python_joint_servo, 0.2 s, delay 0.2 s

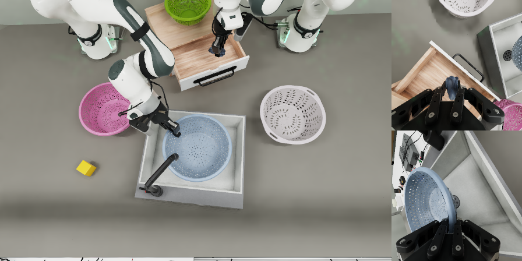R joints 41 24 1 -119 50 172 30, 536 -82 143, 31 44 -84, -49 -69 -54, 12. L joints -73 -11 7 -145 10 139 -137, 198 98 216, 12 -6 -99, 88 -45 13, 35. Camera 843 23 1026, -34 -3 -94, 1 100 -4
right.servo_j([0.708, 0.415, 0.021, -2.085, 0.867, 3.005, 0.530])
right.gripper.move(0.012)
left.servo_j([-1.281, -0.196, 0.115, -2.526, 0.166, 2.435, -2.392])
left.gripper.move(0.035)

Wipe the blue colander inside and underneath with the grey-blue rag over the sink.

right.servo_j([0.943, 0.286, -0.222, -2.128, 0.496, 2.839, 0.821])
right.gripper.move(0.000)
left.servo_j([-1.241, -0.152, 0.182, -2.389, 0.040, 2.416, -2.234])
left.gripper.move(0.000)
